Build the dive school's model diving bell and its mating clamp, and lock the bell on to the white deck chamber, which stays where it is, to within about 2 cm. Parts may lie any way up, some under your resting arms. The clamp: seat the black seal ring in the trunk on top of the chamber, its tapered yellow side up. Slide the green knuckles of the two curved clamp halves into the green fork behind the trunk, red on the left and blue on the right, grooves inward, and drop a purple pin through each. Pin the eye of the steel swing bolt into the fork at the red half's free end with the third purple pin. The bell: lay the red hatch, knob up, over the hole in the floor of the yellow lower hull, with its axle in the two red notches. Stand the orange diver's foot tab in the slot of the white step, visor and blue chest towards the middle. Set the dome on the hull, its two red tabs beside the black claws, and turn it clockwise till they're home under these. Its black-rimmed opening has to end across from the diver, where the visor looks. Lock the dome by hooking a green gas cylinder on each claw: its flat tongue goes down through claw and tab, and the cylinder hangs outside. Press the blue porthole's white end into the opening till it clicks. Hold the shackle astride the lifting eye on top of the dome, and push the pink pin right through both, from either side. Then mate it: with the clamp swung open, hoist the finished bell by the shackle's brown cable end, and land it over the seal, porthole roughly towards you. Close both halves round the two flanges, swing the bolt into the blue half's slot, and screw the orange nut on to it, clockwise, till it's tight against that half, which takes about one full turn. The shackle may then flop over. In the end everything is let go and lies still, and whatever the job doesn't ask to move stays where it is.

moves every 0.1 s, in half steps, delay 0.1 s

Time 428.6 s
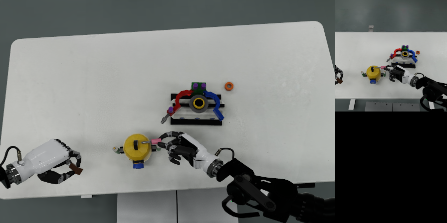C573 R492704291411466530496572569014e600677240 L435713273564573475550484585014e386627219

L527468514488488467490
L529468514488488465490
L527474510486486463490
L526478502482486461490
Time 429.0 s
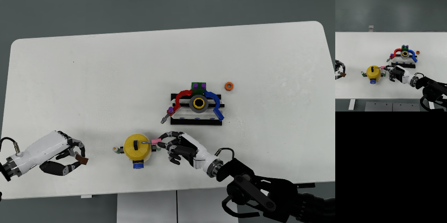C573 R492704291411466530496572569014e600677240 L442704279582553479537479590014e385633217

L528478502481484457490e497588446
L530472506481482453490e501580456
L530470508479480453490e504564466
L532478504480482459490
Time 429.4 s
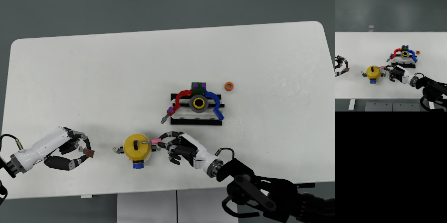C573 R492704291411466530496572569014e600677240 L447697282596525484521480596014e385644211

L539472510486486463490
L547468513488486463490
L553466513488486465490
L561470512488488467490
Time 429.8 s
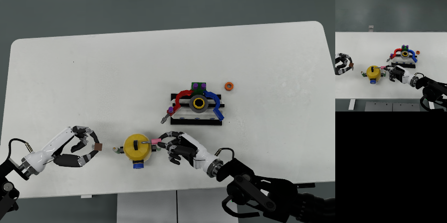C573 R492704291411466530496572569014e600677240 L455691285600502493507485599014e386650210

L568472510490490469490e519560487
L556478507493492478490e521558483
L548482505493492480490
L544486505493494482490
